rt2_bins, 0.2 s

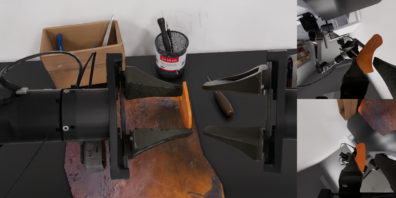R 239 -55 291, 33 89 -30, -58 -6 -81, 53. L 225 -5 309, 9 -99 -14, 95 5 31, 46. Camera 40 30 575, 61 -1 -79, -4 -100 -2

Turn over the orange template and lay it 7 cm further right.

0 131 138 126 126 127 128 136 128 128 128 128 128 128 149
